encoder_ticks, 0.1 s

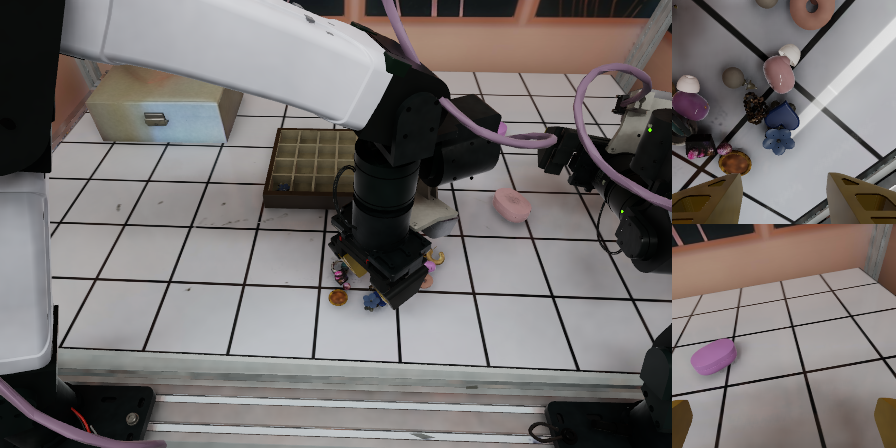R joints -5 90 12 65 2 7, 362 -337 101, 97 -11 -22, -13 -98 -11, 93. L joints -66 113 84 -61 0 -17, 150 -29 58, 0 0 -100, -75 -66 0, 37. Camera -151 4 468, 69 3 -72, 3 -100 -1
1994,3067,2184,2787,2072,2131,93,1293,3330,3008,1350,2049,1850,37

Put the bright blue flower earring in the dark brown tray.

1994,3067,2184,2787,2072,2131,93,1298,3355,2965,1420,2043,1825,35
